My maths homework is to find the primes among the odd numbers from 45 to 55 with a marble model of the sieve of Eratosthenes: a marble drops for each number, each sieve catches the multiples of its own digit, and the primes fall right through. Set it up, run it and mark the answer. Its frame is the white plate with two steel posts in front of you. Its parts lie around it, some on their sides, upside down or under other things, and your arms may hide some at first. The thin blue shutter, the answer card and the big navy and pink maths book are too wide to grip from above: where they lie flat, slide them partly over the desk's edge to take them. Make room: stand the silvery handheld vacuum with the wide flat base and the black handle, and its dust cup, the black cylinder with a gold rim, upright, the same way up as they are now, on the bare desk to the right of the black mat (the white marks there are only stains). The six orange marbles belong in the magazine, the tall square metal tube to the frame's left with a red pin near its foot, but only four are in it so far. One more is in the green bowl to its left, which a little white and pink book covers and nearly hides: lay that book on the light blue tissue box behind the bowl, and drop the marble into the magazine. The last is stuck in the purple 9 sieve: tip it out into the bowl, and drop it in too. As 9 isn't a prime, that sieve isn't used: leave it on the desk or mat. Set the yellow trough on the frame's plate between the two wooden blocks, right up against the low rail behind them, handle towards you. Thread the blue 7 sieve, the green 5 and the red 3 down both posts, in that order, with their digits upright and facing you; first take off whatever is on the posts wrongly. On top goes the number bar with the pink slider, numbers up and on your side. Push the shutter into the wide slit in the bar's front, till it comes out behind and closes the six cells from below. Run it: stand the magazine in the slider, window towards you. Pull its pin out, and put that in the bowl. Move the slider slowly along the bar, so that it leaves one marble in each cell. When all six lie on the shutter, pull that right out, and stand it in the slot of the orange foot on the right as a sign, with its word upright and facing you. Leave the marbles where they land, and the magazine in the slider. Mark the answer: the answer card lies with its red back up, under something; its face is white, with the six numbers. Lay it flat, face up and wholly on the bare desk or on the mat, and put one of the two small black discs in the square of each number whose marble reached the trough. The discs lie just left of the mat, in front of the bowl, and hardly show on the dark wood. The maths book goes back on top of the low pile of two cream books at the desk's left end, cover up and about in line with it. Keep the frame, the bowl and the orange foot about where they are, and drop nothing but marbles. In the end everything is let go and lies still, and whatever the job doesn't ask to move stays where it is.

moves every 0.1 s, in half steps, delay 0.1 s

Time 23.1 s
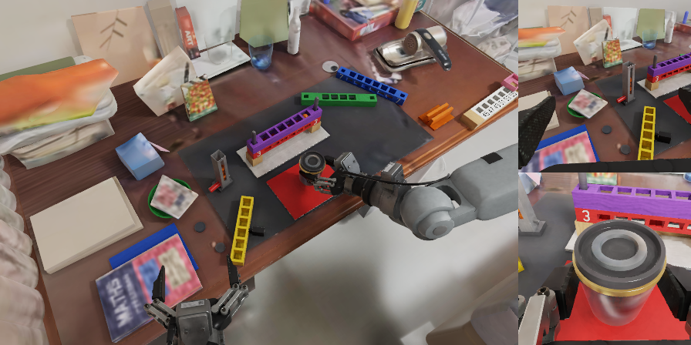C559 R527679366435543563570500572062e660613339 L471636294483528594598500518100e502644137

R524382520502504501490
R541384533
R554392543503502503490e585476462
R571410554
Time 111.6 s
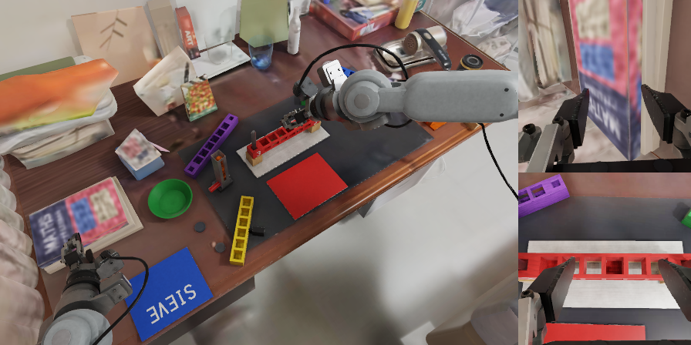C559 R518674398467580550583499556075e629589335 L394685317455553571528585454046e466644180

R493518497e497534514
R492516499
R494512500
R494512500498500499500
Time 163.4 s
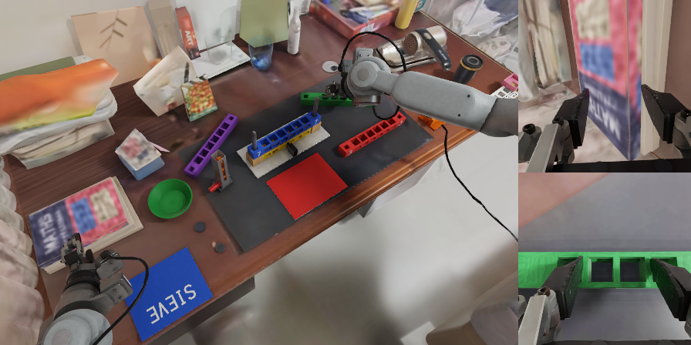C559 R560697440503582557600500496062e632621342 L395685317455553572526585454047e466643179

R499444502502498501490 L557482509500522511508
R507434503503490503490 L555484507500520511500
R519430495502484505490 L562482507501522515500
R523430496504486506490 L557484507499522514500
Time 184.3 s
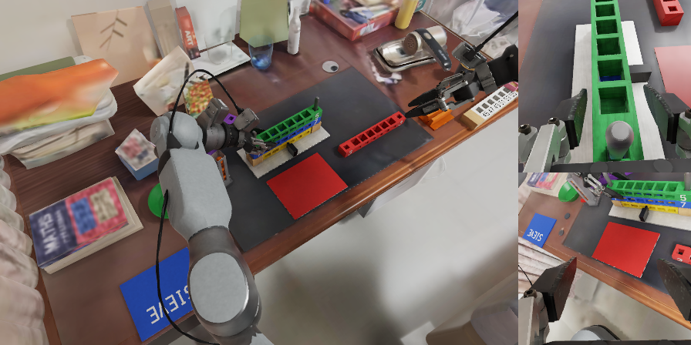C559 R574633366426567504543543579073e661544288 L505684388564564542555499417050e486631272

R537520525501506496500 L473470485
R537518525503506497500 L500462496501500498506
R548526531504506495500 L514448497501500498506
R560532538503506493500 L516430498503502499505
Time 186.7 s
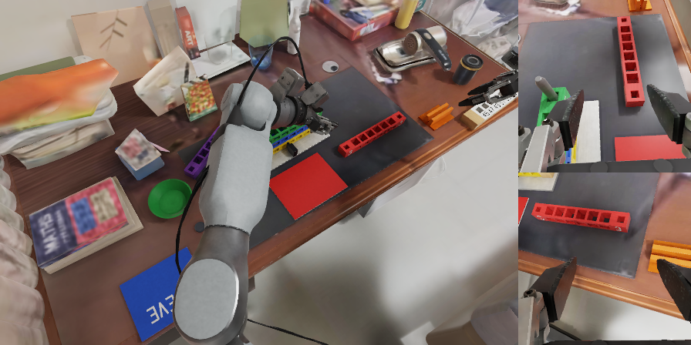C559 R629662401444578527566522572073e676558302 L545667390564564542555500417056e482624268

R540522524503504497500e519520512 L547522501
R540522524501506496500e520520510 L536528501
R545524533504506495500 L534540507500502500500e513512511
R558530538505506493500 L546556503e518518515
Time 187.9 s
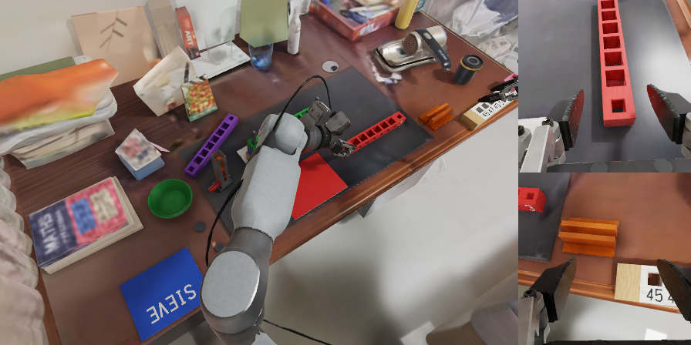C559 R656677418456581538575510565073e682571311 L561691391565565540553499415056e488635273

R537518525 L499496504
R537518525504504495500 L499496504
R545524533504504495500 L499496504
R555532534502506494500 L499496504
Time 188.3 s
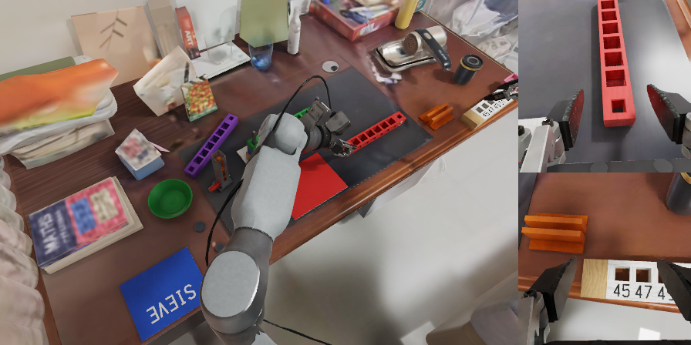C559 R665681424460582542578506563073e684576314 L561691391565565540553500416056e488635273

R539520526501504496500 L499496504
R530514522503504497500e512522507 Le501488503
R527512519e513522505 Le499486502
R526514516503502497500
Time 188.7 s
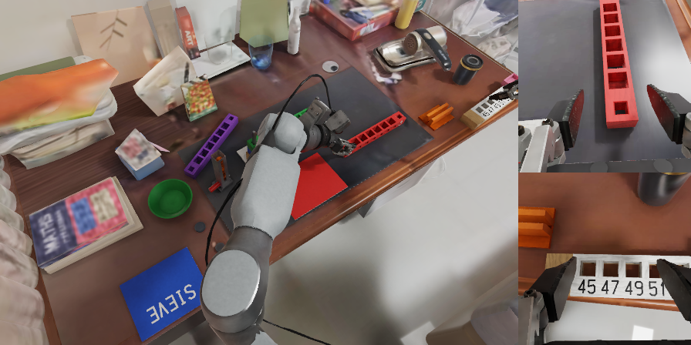C559 R673686429464582544580503560073e685582317 L561691392565564541554500416056e488634273

R522510515
R516510513501502498500
R515510510
R512506509501502498500
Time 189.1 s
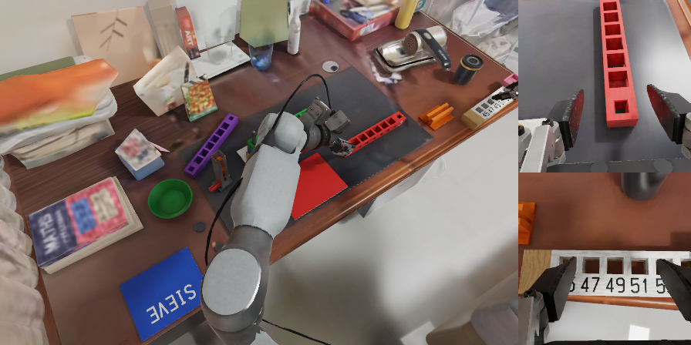C559 R678688431465582545580501559073e686585319 L561691392564565541554500416056e488633273

R512504509
R510504508
R510506508502502501500
R509504505
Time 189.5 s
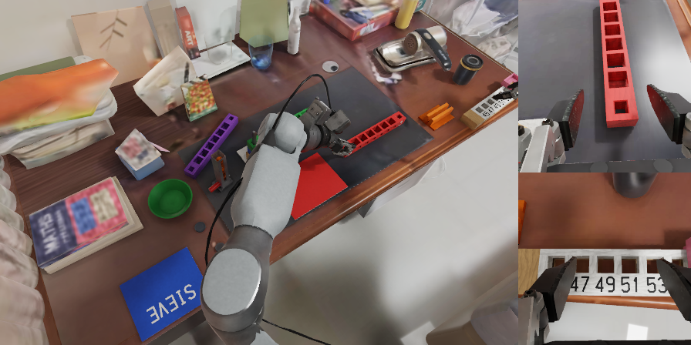C559 R680689433467582546581500559073e685587320 L561691392565565541554500416056e488633273

R504502501
hold
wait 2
L519516507
L531528514
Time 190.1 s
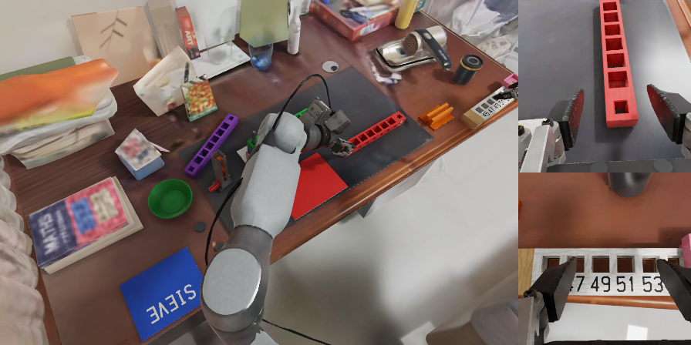C559 R681690433467582547581500558073e686588320 L561691392564564541554500416056e488633274

L537536510
L524530509
L512520507
L510516506
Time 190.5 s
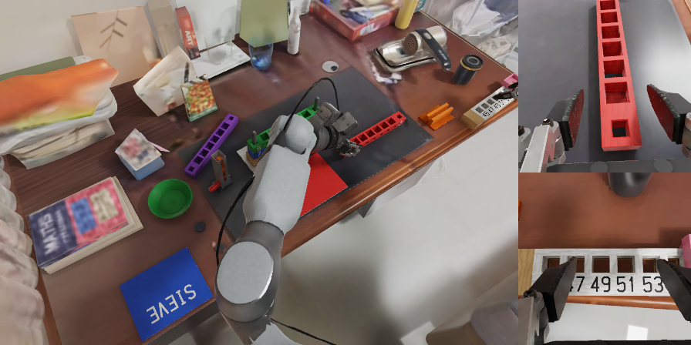C559 R681690433467582547581500558073e686588320 L568696394565564541554500416056e492636277

L508516507
L510516506
L509514505
L509514505
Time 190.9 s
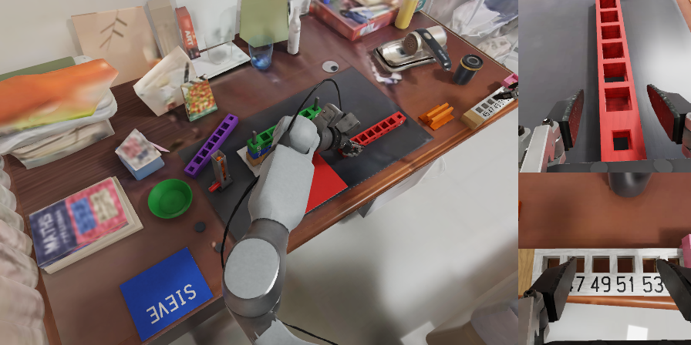C559 R681690433467582547581500558073e686588320 L570698396565564541554500416056e495637278

L509514504
L509514504
L504510501
L500506500500500500460
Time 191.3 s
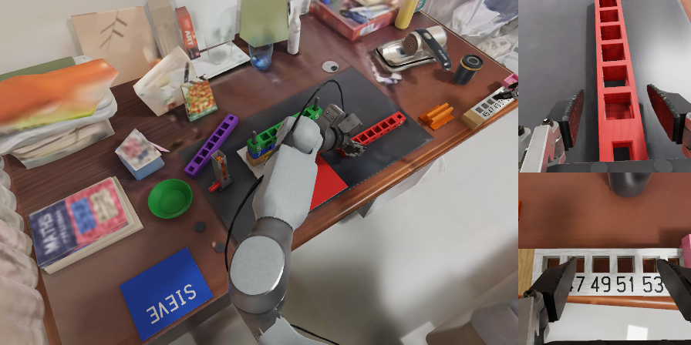C559 R681690433467582547581500558073e686588320 L572700397565564541554500416056e497638279

L498504499500500500460
L498504499500500500460
L498504499500498500469
L498504499500498500469
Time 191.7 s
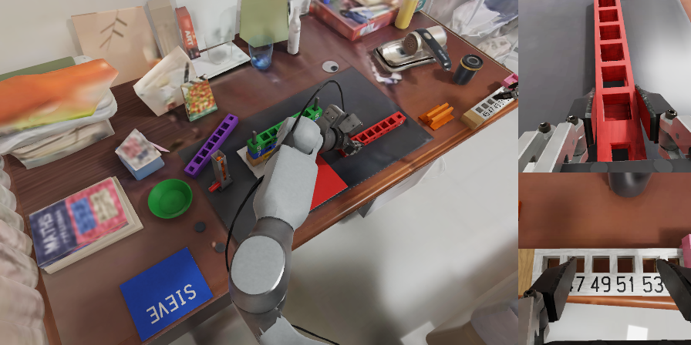C559 R681690433467582547581500558073e686588320 L572700397565564541554500416032e497638280

L496504499500500500469
L496504499
L496504499
L499504497
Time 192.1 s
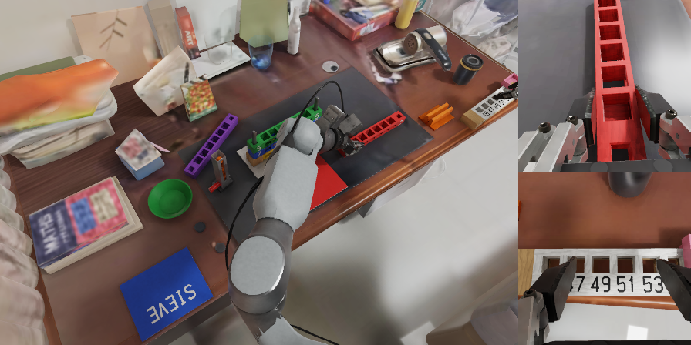C559 R681690433467582547581500558073e686588320 L572700397565564542554500416032e496638279

L499504497
L499504497
L499504497
L499504497
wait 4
L498472499
L498440499
L493408502
L492390505
L473386502
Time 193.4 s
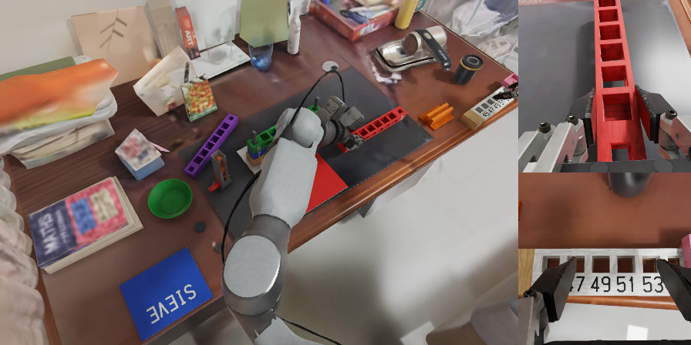C559 R681690433467582547581500558073e686588320 L570691396564565541554499416032e494633278

L461384500
L444390502
L435398501503498499490
L418412500
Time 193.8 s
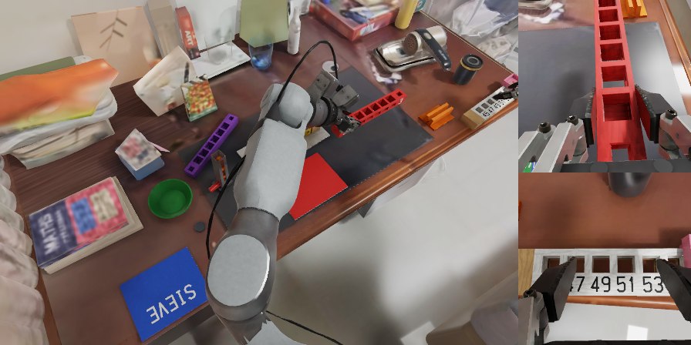C559 R681690433467582547581500558073e686588320 L561672395564565540554499416032e490624276

L409420497
L413442498
L421458499
L430466498
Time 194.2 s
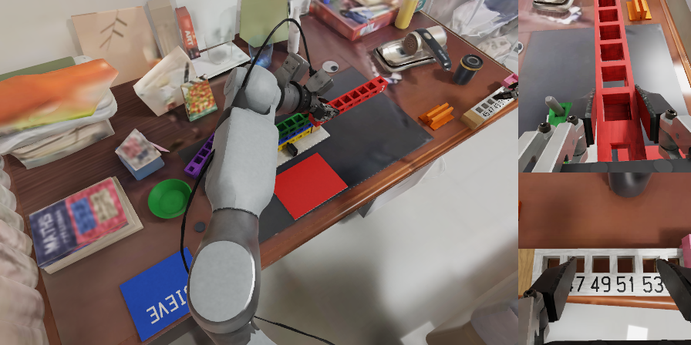C559 R681690433467582547581500558073e686588320 L544660393564565541554499416032e486617272

L427470500
L425476501
L425482501
L423488498
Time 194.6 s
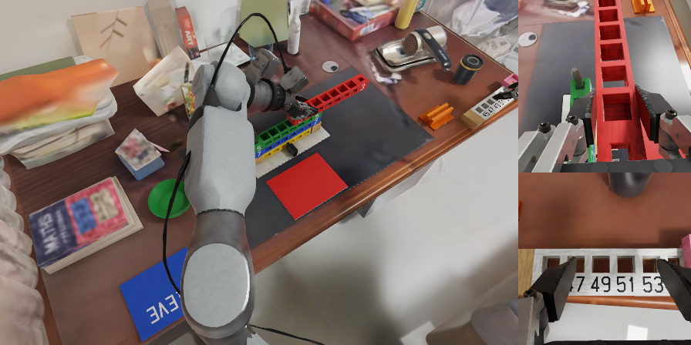C559 R681690433467582547581500558073e686588320 L530657392564565541554499416032e484615271

L423494498
L430496498
L454496502503496499490
L471502504
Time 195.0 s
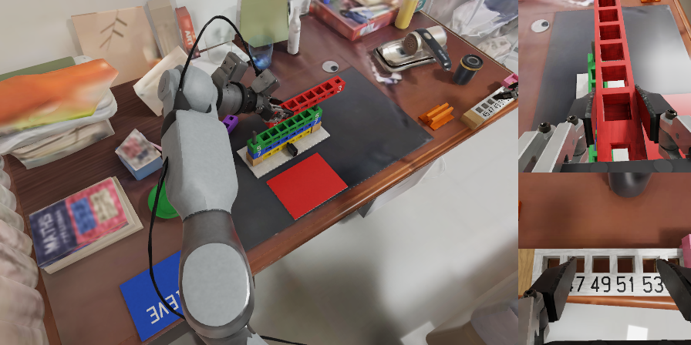C559 R681690433467582547581500558073e686588320 L516658391564565541555499416032e484615271

L474508501
L474508501
L480506503
L486502503
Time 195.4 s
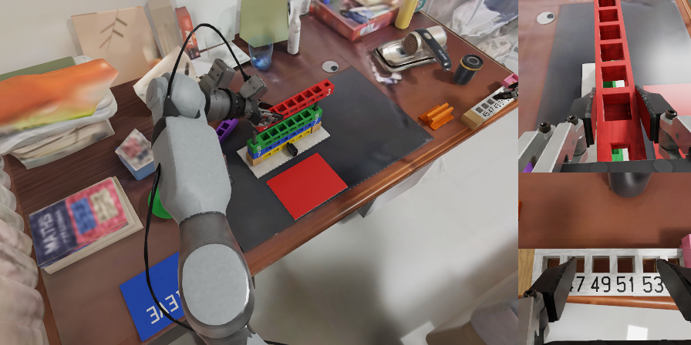C559 R681690433467582547581500558073e686588320 L510661390564564542556499417032e484617271

L489500502
L489498502
L490498503
L490498503
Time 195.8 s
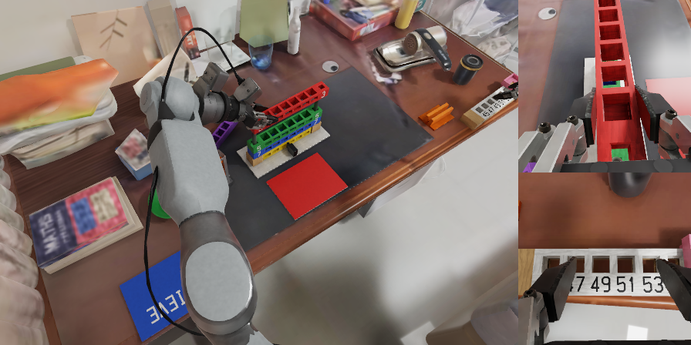C559 R681690433467582547581500558073e686588320 L507663390564564542556499417032e485618272

L490498503
L497496503
L501492503
L505490504
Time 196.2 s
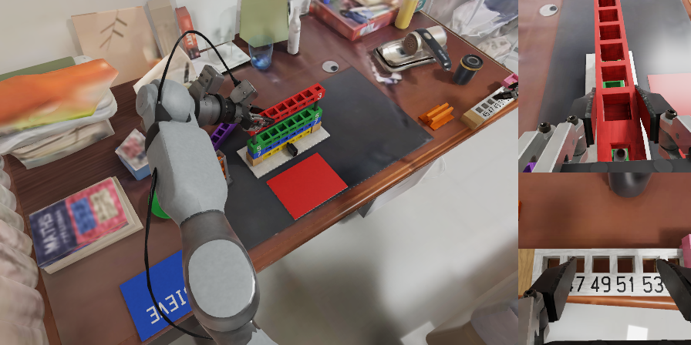C559 R681690433467582547581500558073e686588320 L505664390564564542556499417032e486618273

L503490503
L503490503
L503490503
L503490503
L503490503
L503490503
L503492503
L503496503
hold
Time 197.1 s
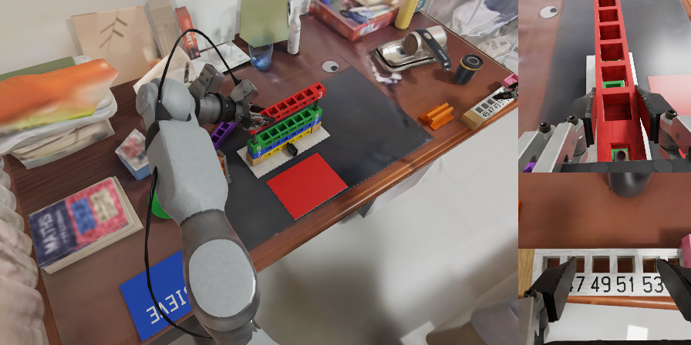C559 R681690433467582547581500558073e686588320 L505663390564564543556500417032e486618273

hold
hold
L504504500
L507512498
L505520498
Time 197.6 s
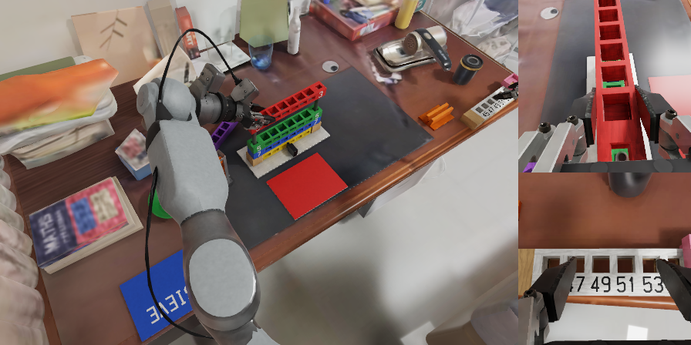C559 R681690433467582547581500558073e686588320 L506663390564564543556500417032e486618273

L503522499
L500520500
L500520500
L500520500
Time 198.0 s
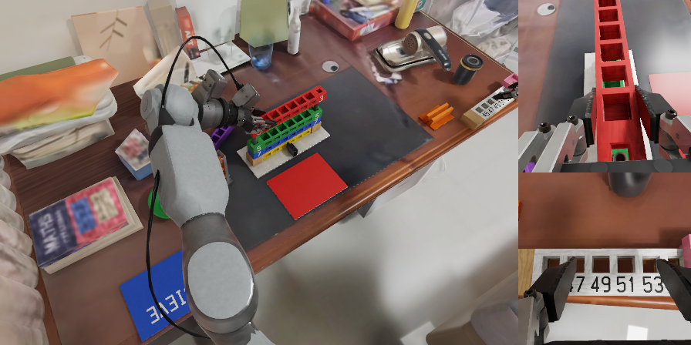C559 R681690433467582547581500558073e686588320 L506667390564564543555500417032e486620272

L500520500
L500526500
L500530500
L500528500
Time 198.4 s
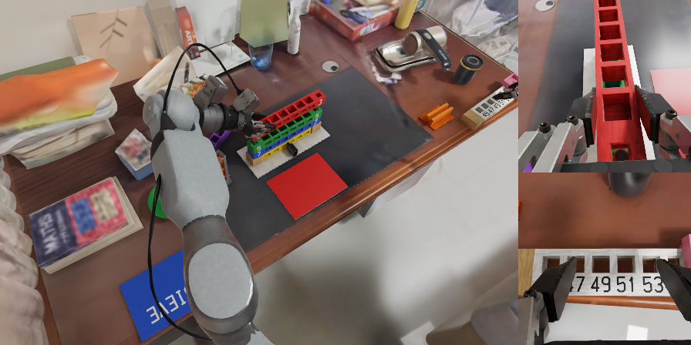C559 R681690433467582547581500558073e686588320 L506671390564564543555500417032e486622272

L500518500
L500514500
L500516500
L500518500
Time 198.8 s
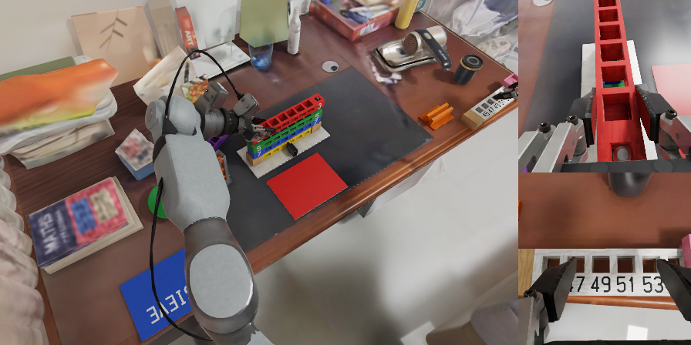C559 R681690433467582547581500558073e686588320 L506674390564564543555500417032e486624272

L500518500
L500518500
L500516500
L500510500
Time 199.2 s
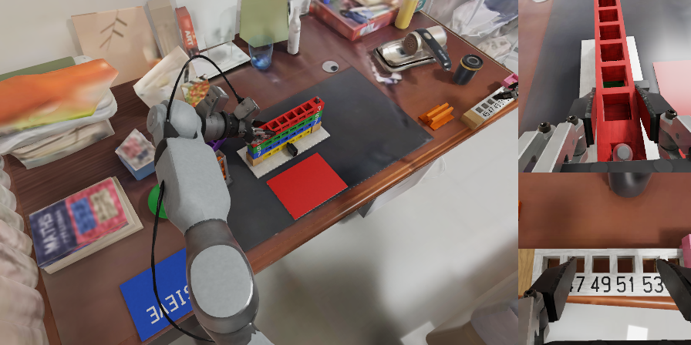C559 R681690433467582547581500558073e686588320 L506677390564564543555500417032e486625272

L500504500e505492504
hold
L500504500
hold
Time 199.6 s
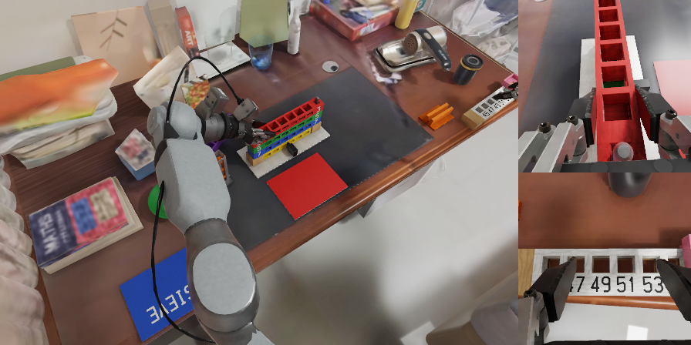C559 R681690433467582547581500558073e686588320 L506678390564564543556500417032e486624273

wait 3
R495520507 L500504500498500499520
R489540511 L500502500498500499520
R493546506 L488490491500500500518
R497536503 L476482484500500500506
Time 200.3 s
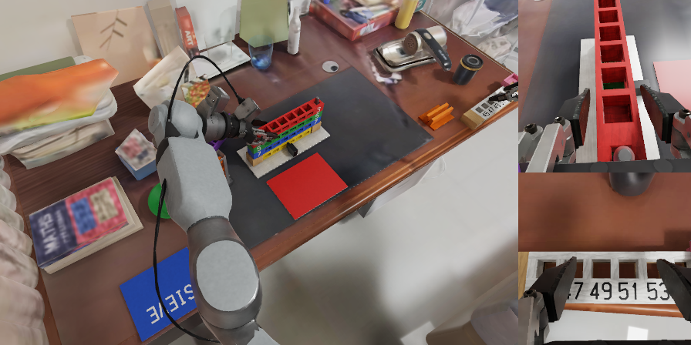C559 R679694435466582547581500558073e685590322 L507678390564564542555499417047e487624273

R499524504 L472476483
R499514502 L485486490
R502506501501500498460 L487490490
R501500503501500498460 L488490491
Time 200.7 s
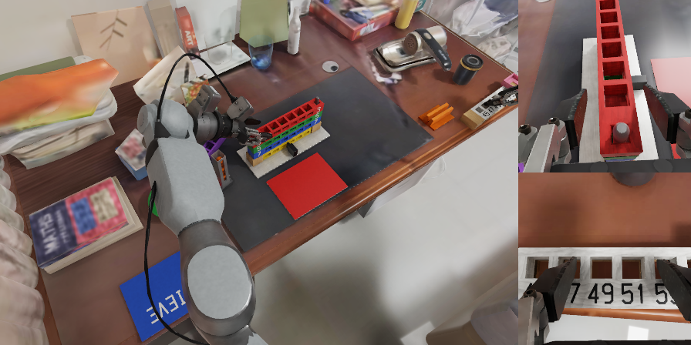C559 R679698435467582547581500558068e685593324 L503674388564564543556500417050e484622271

R498500499500500500460 L487488490
R498500499500500500460 L486488492
R498500499500500500460 L487490490
L488490491
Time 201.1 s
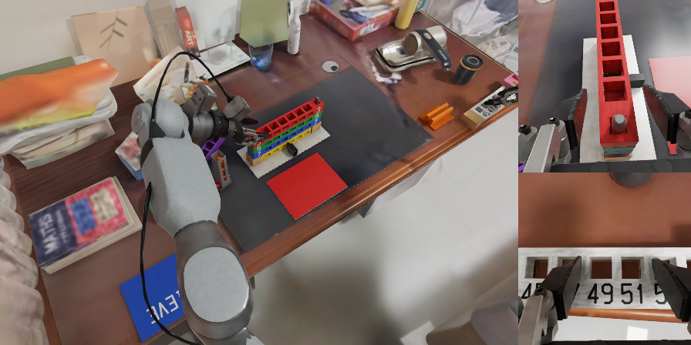C559 R679698435467582547581500558064e685593324 L501672387564564543555500417050e484621270

L487492490
L491496495
L493498495
L495500496
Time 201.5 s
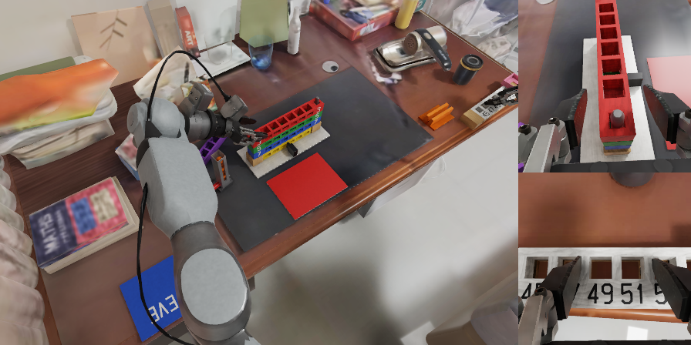C559 R679698435467582547581500558064e685593323 L500671386564564542555500417050e483621270

L494500498
hold
hold
hold
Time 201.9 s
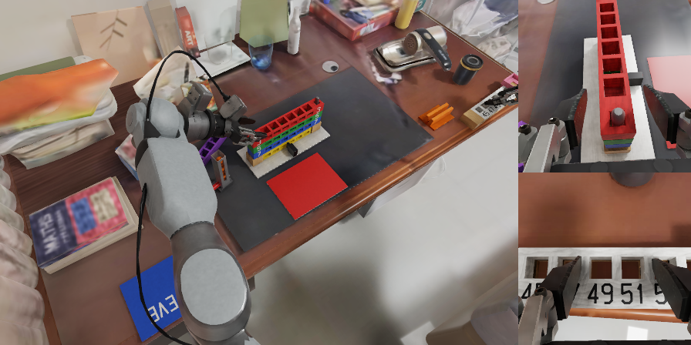C559 R679698435467582547581500558064e685593323 L499671386564564543556500417050e483620269

hold
R500466500 L503468465493500508540
R498434499 L507436432488502515540
R481418504 L504426424492504514532
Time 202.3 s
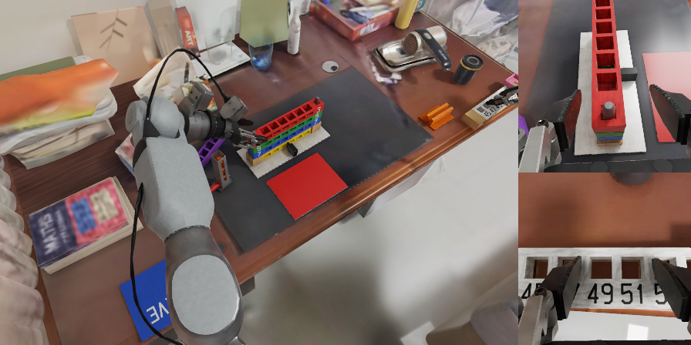C559 R679695434467582546582500558064e685591322 L499668381562568540556498418070e480618266

R468430498 L499452431494506510514
R464440493 L488472431492504510500
R477462493 L491480456493502506500
R468464494 L489484457495502507500
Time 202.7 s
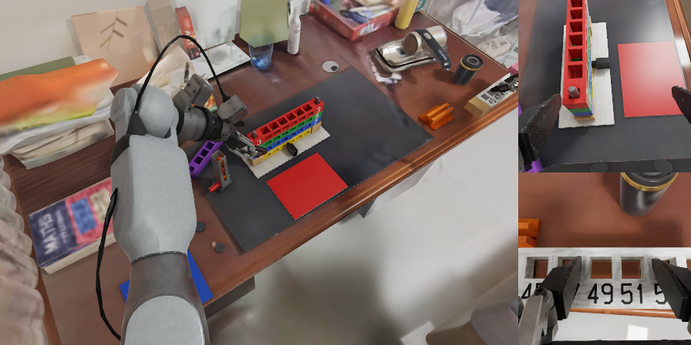C559 R674682434467582547581500558064e684582318 L497658368557574535555497417092e471608253

R456462487 L479490443493502506500
R438446489e498460471 L468484432493500506500
R455462493e504476478 L479488455496500505500
R452468492 L482492457496502505500e492472465
